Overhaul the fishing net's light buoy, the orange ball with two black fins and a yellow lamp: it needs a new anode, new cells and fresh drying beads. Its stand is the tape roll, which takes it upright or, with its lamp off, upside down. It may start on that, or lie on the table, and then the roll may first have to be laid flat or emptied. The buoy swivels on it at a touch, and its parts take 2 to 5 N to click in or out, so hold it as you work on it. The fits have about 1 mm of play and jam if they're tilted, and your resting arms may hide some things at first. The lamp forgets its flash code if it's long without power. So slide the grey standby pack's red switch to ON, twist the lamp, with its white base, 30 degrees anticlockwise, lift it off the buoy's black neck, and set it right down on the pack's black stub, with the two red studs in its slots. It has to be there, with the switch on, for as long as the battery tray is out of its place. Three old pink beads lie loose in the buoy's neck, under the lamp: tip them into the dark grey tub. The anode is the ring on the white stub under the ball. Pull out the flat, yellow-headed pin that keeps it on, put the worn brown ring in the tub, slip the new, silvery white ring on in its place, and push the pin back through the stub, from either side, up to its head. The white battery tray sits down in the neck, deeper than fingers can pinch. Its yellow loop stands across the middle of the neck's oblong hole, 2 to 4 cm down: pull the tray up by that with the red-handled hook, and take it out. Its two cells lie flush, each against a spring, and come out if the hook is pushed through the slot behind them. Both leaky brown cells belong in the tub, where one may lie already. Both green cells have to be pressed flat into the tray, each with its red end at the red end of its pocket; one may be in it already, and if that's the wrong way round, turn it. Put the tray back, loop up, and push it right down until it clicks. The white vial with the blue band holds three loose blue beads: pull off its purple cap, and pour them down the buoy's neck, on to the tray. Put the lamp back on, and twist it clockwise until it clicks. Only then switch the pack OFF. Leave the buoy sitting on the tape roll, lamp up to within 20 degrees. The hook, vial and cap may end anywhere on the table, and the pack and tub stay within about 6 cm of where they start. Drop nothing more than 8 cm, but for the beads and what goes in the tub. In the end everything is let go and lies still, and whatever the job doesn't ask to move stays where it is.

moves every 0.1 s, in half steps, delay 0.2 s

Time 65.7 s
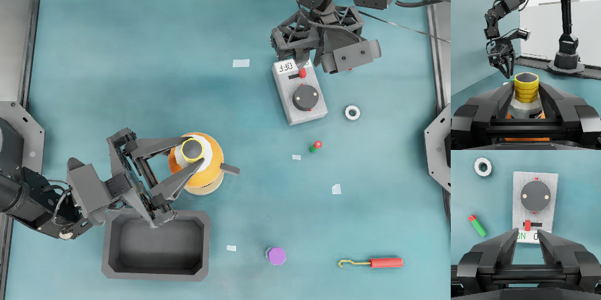C578 R546673330507597475405499468027 L495645283587492548548502412031

L502514499
L502514501
L500514500
L501512498
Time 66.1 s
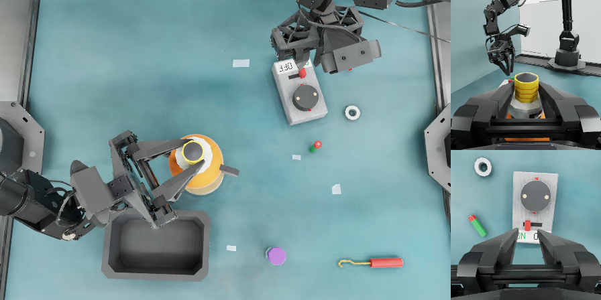C578 R546673330507597475405499468027 L495648283587493548549503413031

L502514501
L501516502
L500514500
L500514500
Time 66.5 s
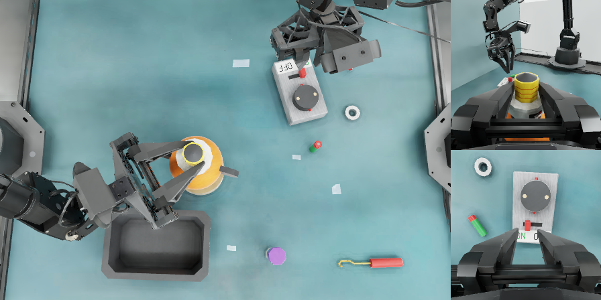C578 R546673330507597475405499468027 L495650283587493548549503413031

L501512502
L501512502
L499514502
L499514504
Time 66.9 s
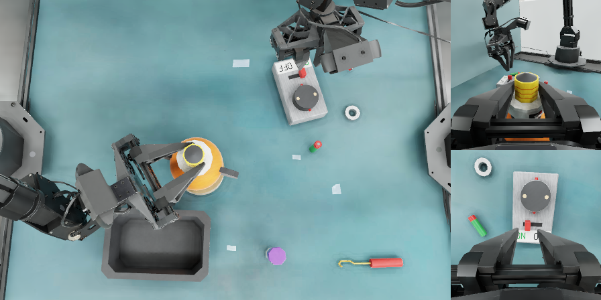C578 R546673330507597475405499468027 L495653283587493548548502413031

L499514504
L499516502
L499520504
L500500500500500500490
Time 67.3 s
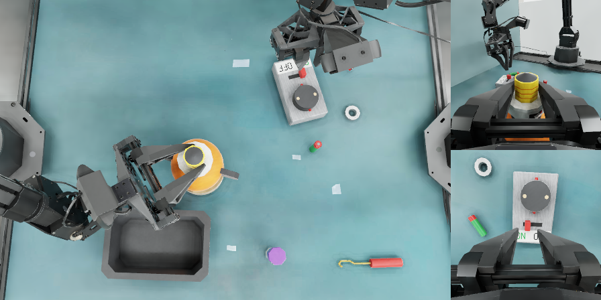C578 R546673330507597475405499468027 L495654282588491547548502412031

L500500500
hold
hold
hold
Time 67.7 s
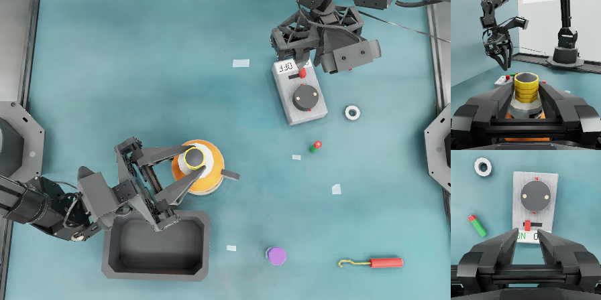C578 R546673330507597475405499468027 L495654282588490547548502412031

L499502502499500502522
L500502500500500500522
L499500502500500500518
hold
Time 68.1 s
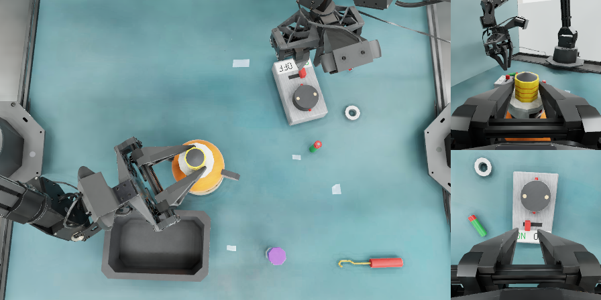C578 R546673330507597475405499468027 L496654282588491547548502412050

hold
hold
hold
hold
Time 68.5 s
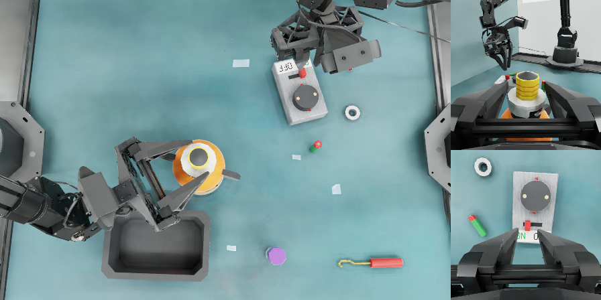C578 R546673330507597475405499468027 L496654282588491547547502412052

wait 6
R482488482495514503528 L479494492
R462476460488530505528 L460486480
R449466447485538508516 L453480476500506500500
R442462441485540510500 L454480478502514501500
R444460444482540511500 L459486498505524506500
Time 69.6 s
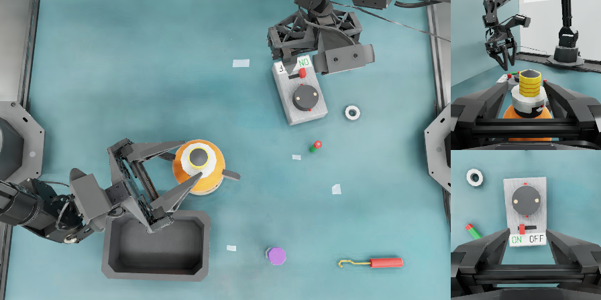C578 R540670324501595468401496486054 L490652280589491545546502411052

R441458445482540511500 L464494510506534508500
R441458445484542512500 L465500521503538509500
R442460443482542511500 L464502531502538509500
R442458443482542511500 L464510531500538513500
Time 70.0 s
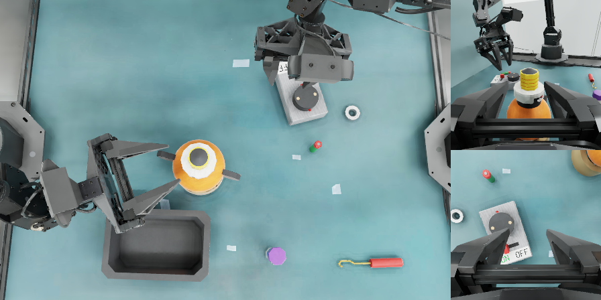C578 R532665316489592461401492510054 L484651280596494529529505405052

R444458444482540511500 L462520528499536516500
R444460444482540511500 L466536523500534521500
R445460440482542511500 L472546519501530523500
R447462440483542509500 L479556515500528527500
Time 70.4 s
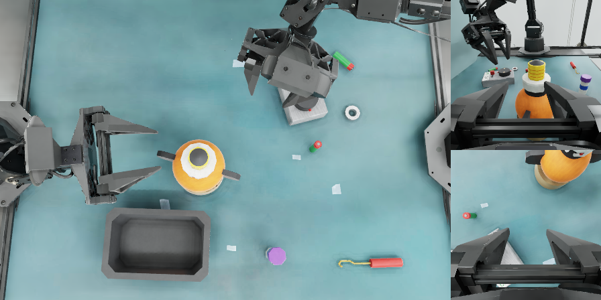C578 R522659307473587458407489536054 L478653286600502507507505400052

R449464441483542509500 L483564509501528532500
R448464443481542509500 L486568506501528532500
R446462444480542511500 L486570506501528534500
R465474463488526507500 L493548504500518523500
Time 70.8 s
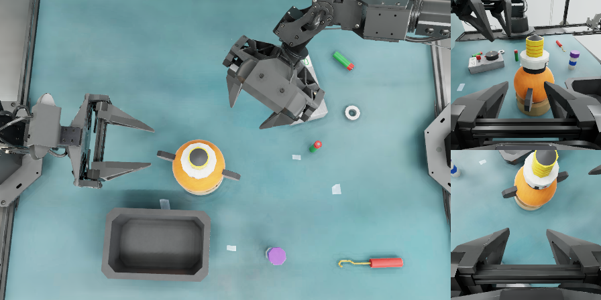C578 R512653297458581459421490561054 L475663288598518490489505401052

R471476464489524507500 L499540504501516519500
R470476468489526507500 L502538501501518517500
R468474468489526507500 L500538508501516517500
R479482473493516504500 L502526509501510511500
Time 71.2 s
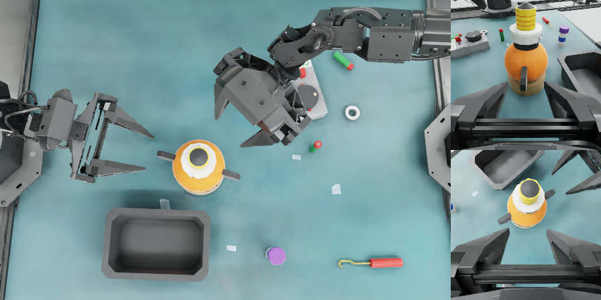C578 R506649291448576462434492574054 L472671287592531478476502403052

R481482480494514505500 L505512506500504506500
R481480486496514507500 L505506506
R479480486496514507500 L507502506
R482480484496512507500 L508500507
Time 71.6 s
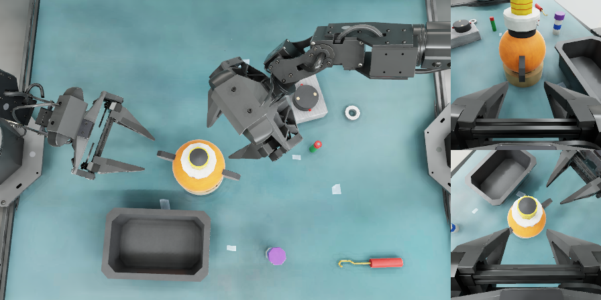C578 R503647287444574464441495581054 L472674287589536474471501404052

R483478487496512505500 L508500509
R483478487496510505500 L508500507
R483476489496510507500 L507500506
R483480489496508507500 L507500506
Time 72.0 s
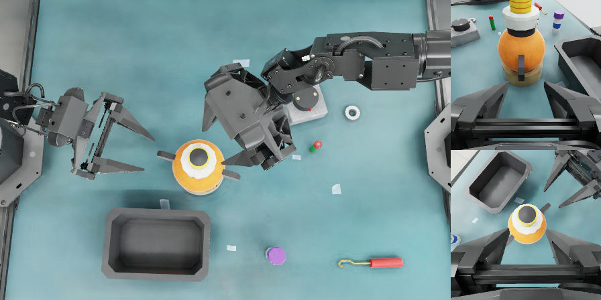C578 R501646285441573466447496585054 L472674287589536473471501404052

R485480494498506508500 L508500507
R489482495500504506500 L508500507
R490482499500504506500 L507500506
R492484498 L508500509
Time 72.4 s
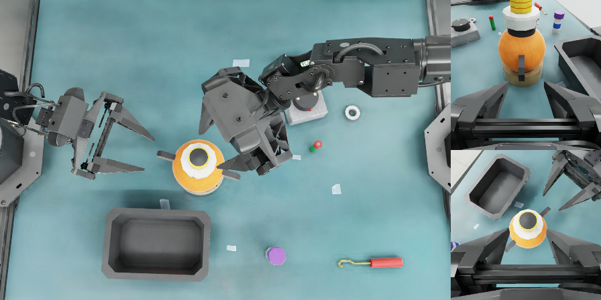C578 R500645284439572467450497586054 L472674287589536473471501404052

R492484500 L507500506
R492484500 L507500506
R492484498 L508500507
R492482500 L508500507
R494484498 L507500506
R494486498 L507500506
R492484498 L507500506
R492484498 L507500506
R494484498 L507500506
R494484498 L507500506
R492482498 L507500506
R494486498 L507500506
R494484498 L505500506
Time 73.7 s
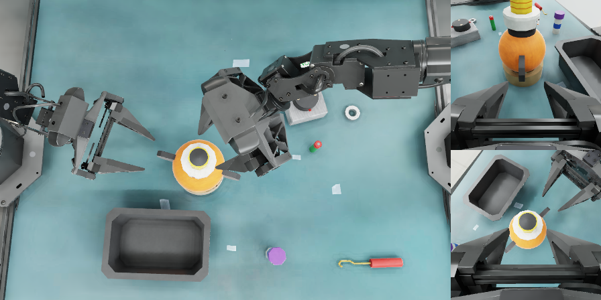C578 R500645284439572468450497587054 L472674288589536474471502404052

R492486498 L501502502
R494484498
R494484498
R492484498
R492482500
R494484498
R494484500
R494484498
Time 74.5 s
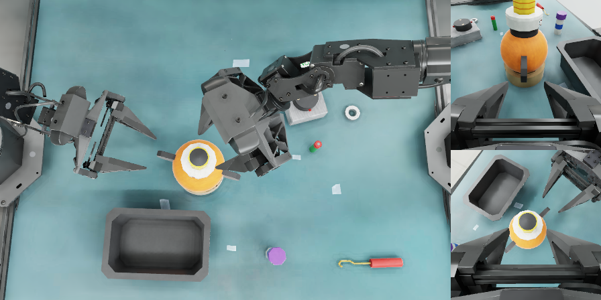C578 R500645284439572468450497587054 L472674288590536474472501404052

R492486498 L512500501501500502488
R492484498 L523498500504500507488
R496486499 L528504496505500506493
R494486498 L529506488
R494486498 L520506489
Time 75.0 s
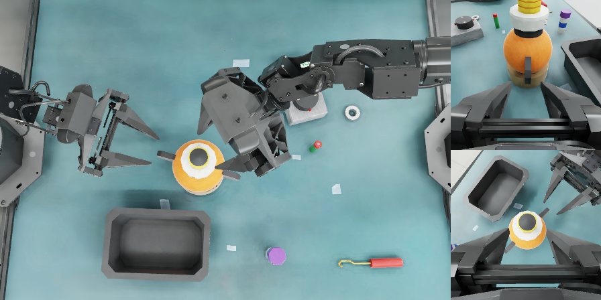C578 R499645284438572468450496587054 L475674289589539476473501404040

R494488498 L517506491
R496490501 L517506491
R494488498 L520506489
R496490499 L514502489
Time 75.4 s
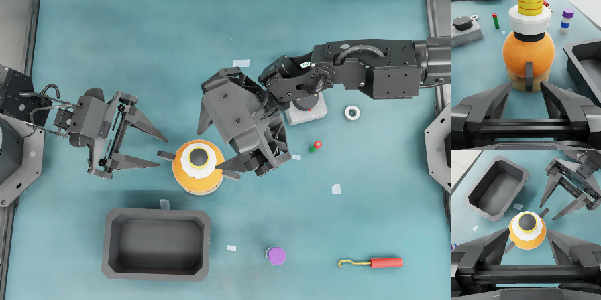C578 R499645284438572468450496587054 L479676288589540476474502404040

R496490499 L511502491
R496492499 L513502491
R496492499 L516504488
R496492499 L514504487
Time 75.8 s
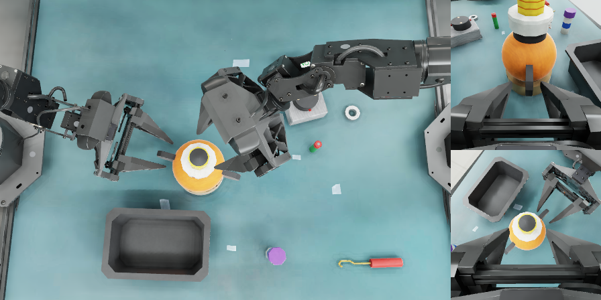C578 R499645284438571468450496587054 L481677288589540476474502404040

R496492499 L510502488
R498492499 L506498493
R498492499 L502498492
R498496499 L502498494
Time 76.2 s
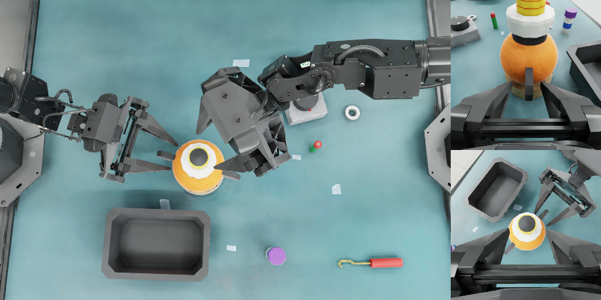C578 R499644283437571468451496587054 L482678287589540476474502404040

R498496499 L502498494
L502496494
L502496494
L502496494
L502496494
L500498494
L502496494
L502496494
L502496494
L502496494
L500498494
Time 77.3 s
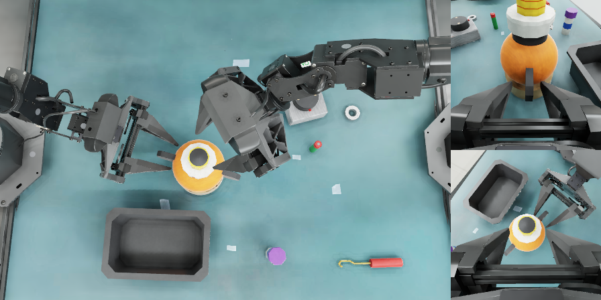C578 R499643283437571468451496587054 L483678287589540476473502404040

L502498494
L502496494
L500498494
L502496494
L500498494
L502496494
L502496494
L500498494
L502496494
L502496494
L501496496
L499500496500502500460
L498502499500502500460
L498500499500502500474
L500500500500500500491
L500500500500500500491
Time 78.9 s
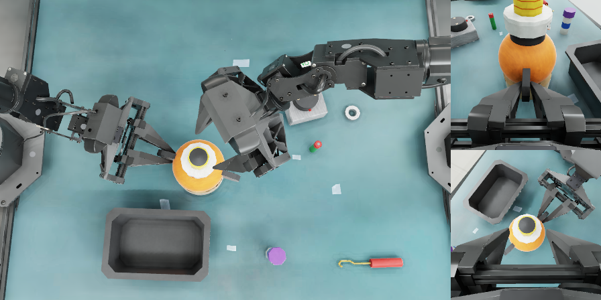C578 R499643283437571468451496587054 L483678287588540475472502404010

L500500500500500500491
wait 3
R500514500
R498528501499502504500
R498540499496504505500
R501552498
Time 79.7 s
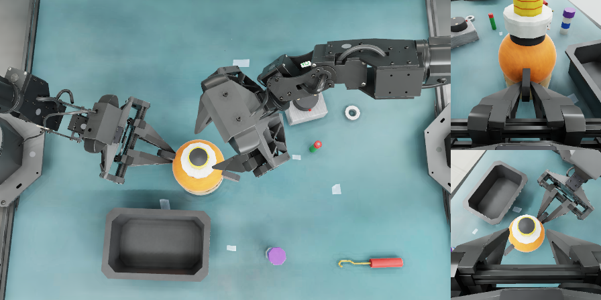C578 R498643283434568468452494587054 L483678287588540475472502404009

R504546499
R500546494499502496500
R496548493
R495548488
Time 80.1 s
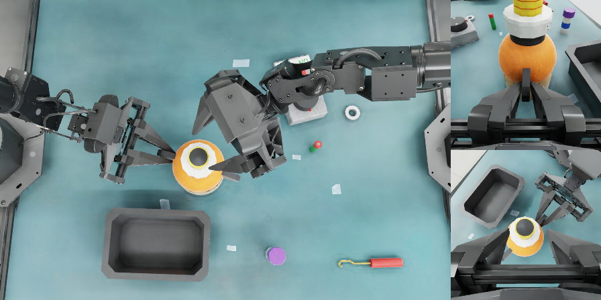C578 R497646284432566469454494588054 L483678287588540475472502404009

R497546491500498494500
R497542491500498494500
R494538492
R492534491
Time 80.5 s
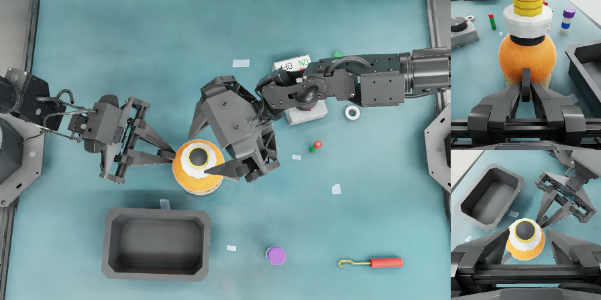C578 R495650283432566469454494588054 L483678287588540475472502404009

R494528492
R496522493
R499520496
R501518496
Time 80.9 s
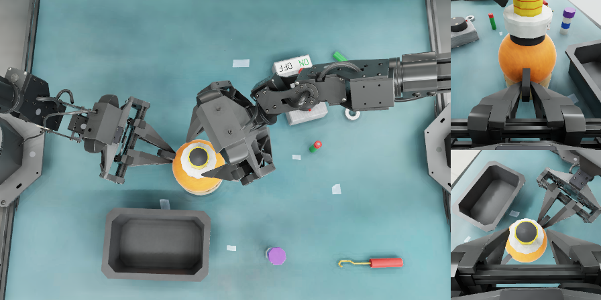C578 R494652282432567469454494589054 L483678287588540475472502404009

R499516496
R501518496
R501518498
R501518496
R501518496
R501518496
R501518496
R501518496
R501518496
R501518496
R501516496
R501514498
R501512498
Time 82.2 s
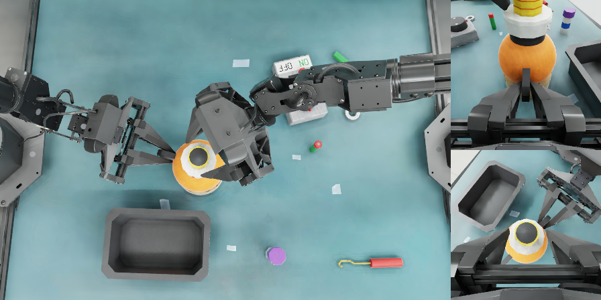C578 R494653282433567469454495588054 L483678287588540475472502404009

R501512498
R501512496
R501510496
R501508498
R501506498
hold
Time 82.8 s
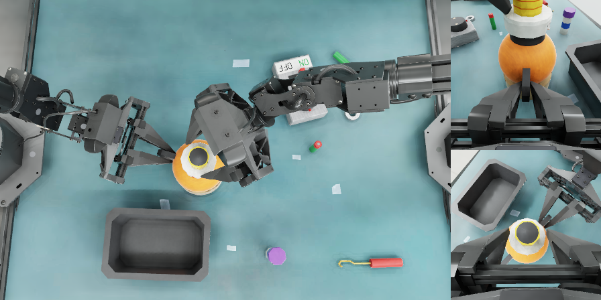C578 R494654281433567469453495588054 L483678287588540475472502404009

hold
hold
R500500500500500500460
R500498500500500500460
R500498500500500500460
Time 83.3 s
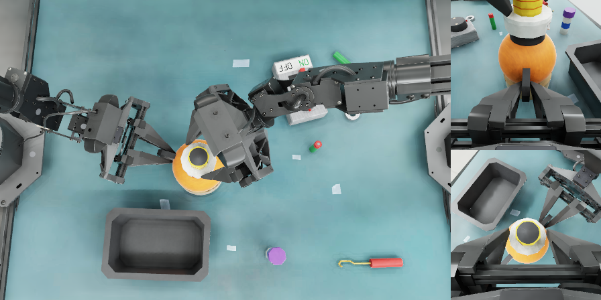C578 R494654281433568469453495588041 L483678287588540475472502404009

R500496500500500500470
R500496500500500500470
R500496500500500500470
hold
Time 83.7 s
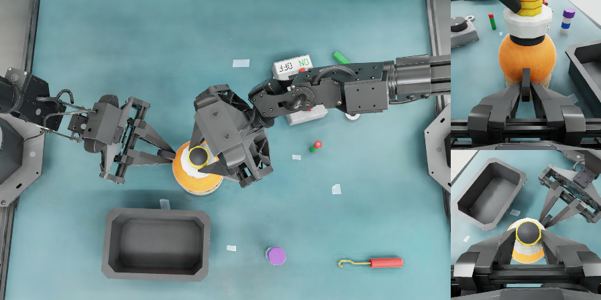C578 R494654281433568469453494588031 L483678287588540475472502404009

hold
hold
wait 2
R498498499500490500490
R501500498500480500490
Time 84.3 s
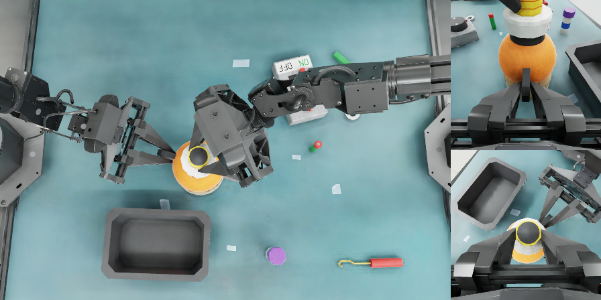C578 R494654281434568469453495588031 L483678287588540475472502404009

R500498500502476501490
R499498502500476500490
R499496502500474500490
R499500502500474500490
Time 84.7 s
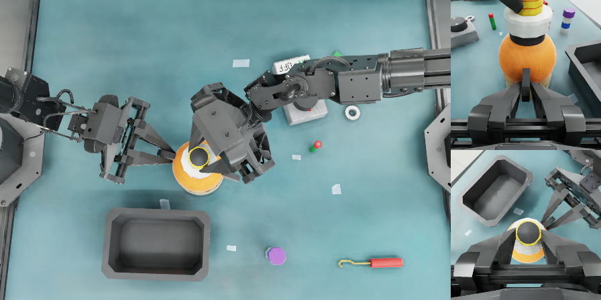C578 R494654281439568461442494581031 L483678287588540475472502404009

R498498499502474501490
R499498502502476501490
R499498502500474500490
R501500502500474500490
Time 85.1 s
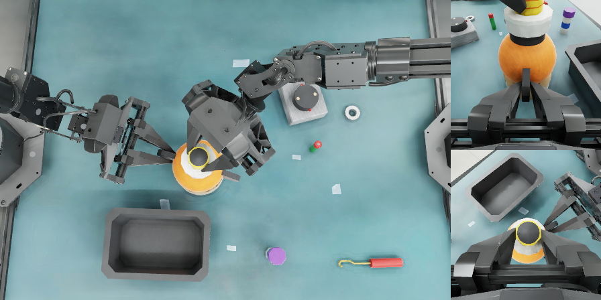C578 R494654281446569452429493570031 L483678287588540475472502404009

R501500502500474500490
R501500504502474501490
R501500502502474501490
R501500502502474499490
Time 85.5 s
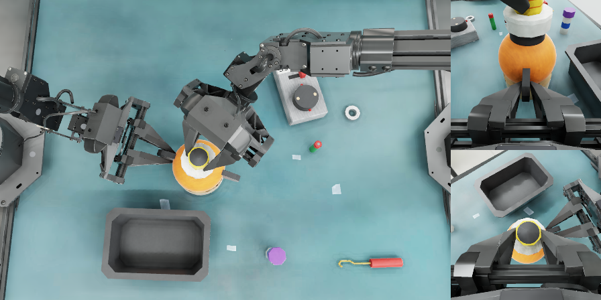C578 R495654280455569444418493557031 L483678287588540475472502404009

R501500502500484500490
R501502504498494499490
hold
hold
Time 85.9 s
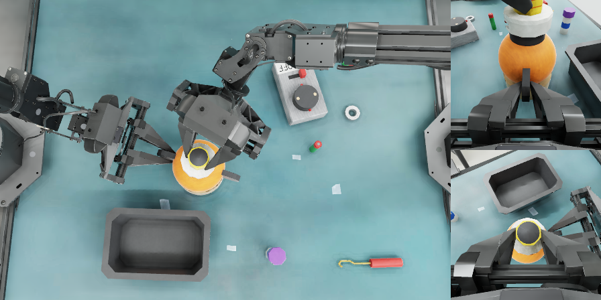C578 R495654280461570440413493548031 L483678287588540475472502404009

hold
hold
hold
hold
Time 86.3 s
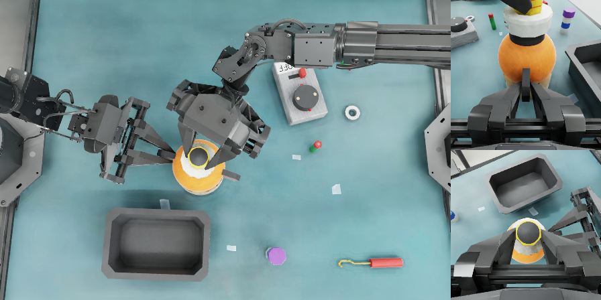C578 R495654280462570440413494548031 L483678287588540475472502404009

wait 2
R500498500502504501490
R500496500500510500490
R500492500500510500490
R502484501500508500490
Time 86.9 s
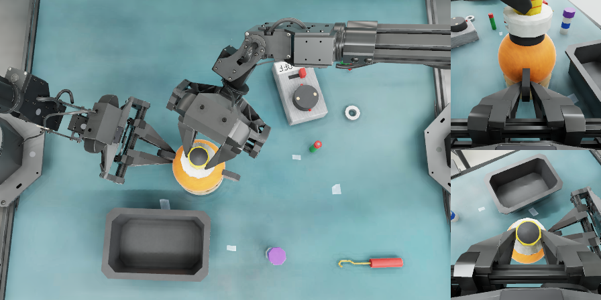C578 R495654281461570440413493549031 L483678287588540475472502404009

R502482501
R502476501
R502472499
R502470499
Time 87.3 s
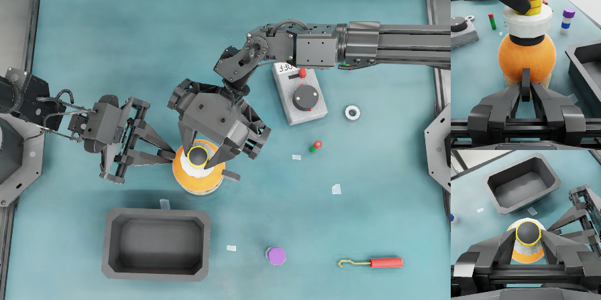C578 R495654281460570441414494551031 L483678287588540475472502404009

R502464499
R502458499
R502460499
R502460499
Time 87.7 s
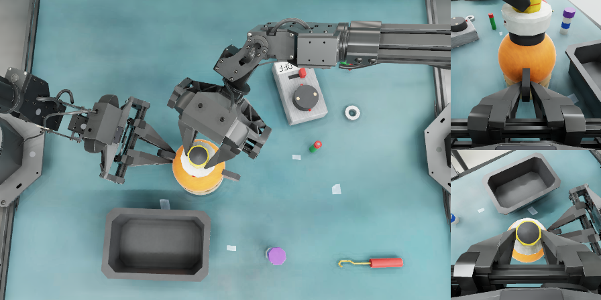C578 R495653281460570441414495551031 L483678287588540475472502404009

R501458498
R502460499
R501466498
R501470498
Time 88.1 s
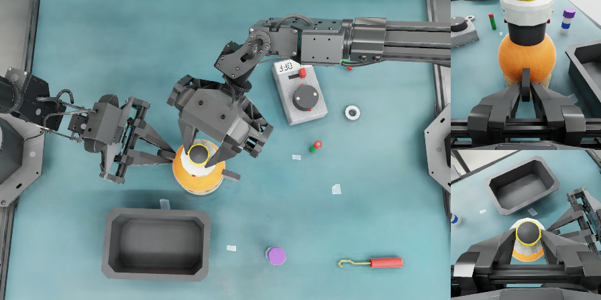C578 R495650281460570441414495551031 L483678287588540475472502404009

R501474498
R501474498
R501474498
R501476498
R501476498
R501476498
R501476498
R501474498
R501480498
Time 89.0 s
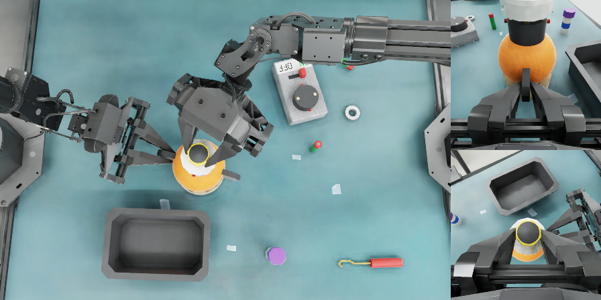C578 R495649281460570441414495552031 L483678287588540475472502404009

R501490498
R501492498
R501492498
R501494498
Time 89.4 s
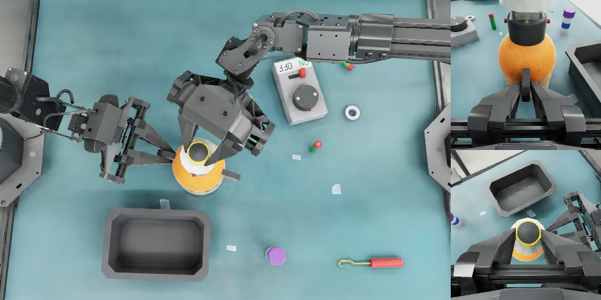C578 R495647281459570441415494552031 L483678287588540475472502404009

R501498496
hold
hold
hold
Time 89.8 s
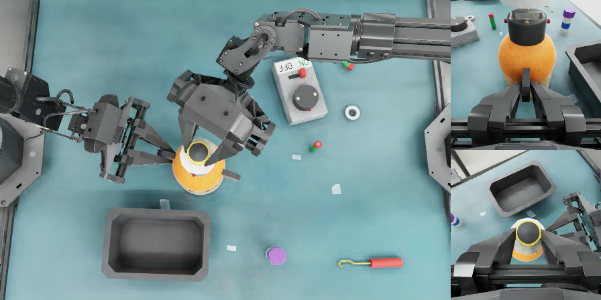C578 R495646281459570441415494552031 L483678287588540475472502404009

hold
R525482520500494500490
R547464537501486498490
R566472553501482498490
R571494565501482496490
R574508561501482496490
